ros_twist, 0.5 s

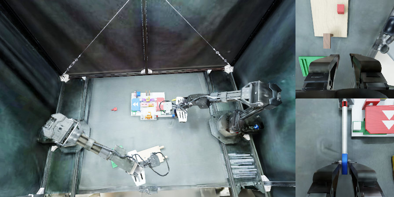R 86 -166 39, 0 25 -97, 100 -3 0, 11. L -210 78 104, 4 -4 -100, -96 -27 -3, 18. Camera -269 8 1036, 44 -1 -90, -5 -100 -2

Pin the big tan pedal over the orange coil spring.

right_twist: {linear: {x: 0.000, y: 0.000, z: 0.000}, angular: {x: 0.00, y: 0.00, z: 0.00}}
right_gripper: {position: 0.000}
left_twist: {linear: {x: 0.084, y: -0.027, z: -0.013}, angular: {x: -0.55, y: -0.17, z: 0.02}}
left_gripper: {position: 0.040}
